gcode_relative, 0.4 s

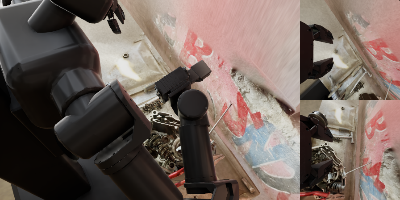R 306 -100 187, 28 18 -94, 2 -98 -19, 71. L 349 405 191, 28 -17 -94, -65 -76 -5, 60. Camera -20 -440 905, 30 47 -83, 84 -54 0

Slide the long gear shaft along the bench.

T1 G91 G1 X-15.4 Y53.7 Z-11.1 A0.7 B8.9 C-2.6 S62.2
T2 G91 G1 X-6.4 Y-4.4 Z-11.2 A4.9 B6.8 C-2.8 S52.1
